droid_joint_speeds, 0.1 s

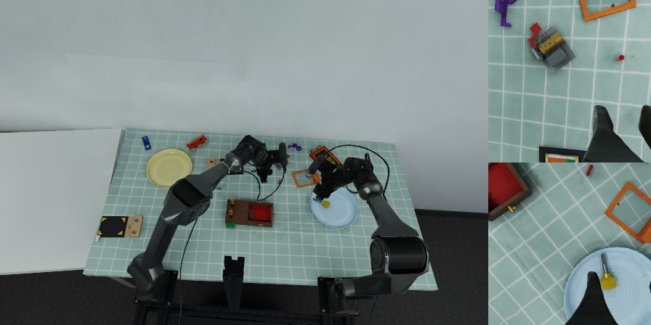R joints 5 86 -62 12 55 -59, 318 -229 161, 24 19 -95, 81 -59 9, 44. L joints -38 127 -111 -5 56 49, 407 -52 108, 23 -29 -93, -97 -6 -22, 32. Camera -141 30 1025, 53 1 -85, 6 -100 3

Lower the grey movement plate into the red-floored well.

[0.01, -0.02, 0.01, -0.02, -0.01, -0.02, 0.56, 0.03, 0.28, -0.28, -0.06, -0.14, -0.64, 0.67]
